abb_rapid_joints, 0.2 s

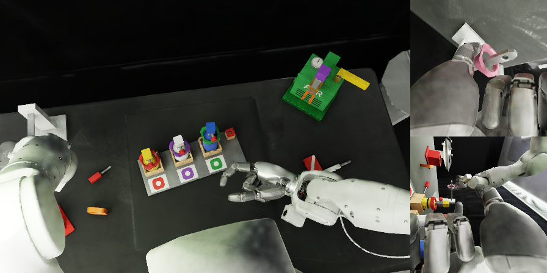R joints 83 -64 -29 110 -27 -6 24, 322 -59 173, -25 97 1, -79 -20 58, 38, tips -54 -71 200, -51 -117 200, -27 -76 100, -7 -79 93, 14 -82 84. L joints 131 -7 -99 88 41 -32 -26, 505 402 122, 17 1 -98, -1 100 1, 43, tips -50 70 197, -49 124 198, -26 77 98, -6 78 94, 16 80 88. Camera 170 25 1028, 32 -6 -94, -18 -98 0
T_ROB_R: MoveAbsJ [83.2,-63.7,-28.5,110.2,-27.0,-5.8,24.3], vmax, fine, tool0;
T_ROB_R: g_MoveTo 38.1;
T_ROB_R: Set_thumb [-54.4,-71.0,200.4];
T_ROB_R: Set_index [-51.1,-117.4,199.6];
T_ROB_R: Set_middle [-27.4,-76.0,99.8];
T_ROB_R: Set_ring [-7.0,-78.7,92.6];
T_ROB_R: Set_little [13.8,-82.0,84.5];
T_ROB_L: MoveAbsJ [131.4,-6.9,-99.4,87.9,40.6,-32.4,-26.3], vmax, fine, tool0;
T_ROB_L: g_MoveTo 42.6;
T_ROB_L: Set_thumb [-49.6,69.6,197.1];
T_ROB_L: Set_index [-48.6,123.9,197.9];
T_ROB_L: Set_middle [-25.8,77.2,98.4];
T_ROB_L: Set_ring [-5.5,78.3,94.0];
T_ROB_L: Set_little [15.9,80.5,88.2];

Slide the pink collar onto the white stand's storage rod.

T_ROB_R: g_MoveTo 40.4;
T_ROB_R: Set_thumb [-54.2,-71.4,200.3];
T_ROB_R: Set_index [-50.8,-116.7,199.5];
T_ROB_R: Set_little [13.9,-81.9,84.6];
T_ROB_L: MoveAbsJ [131.0,-6.1,-100.1,87.4,41.7,-31.6,-26.0], vmax, fine, tool0;
T_ROB_L: g_MoveTo 0.0;
T_ROB_L: Set_thumb [-49.6,69.5,197.1];
T_ROB_L: Set_middle [-25.8,77.2,98.5];
T_ROB_L: Set_little [15.9,80.4,88.2];
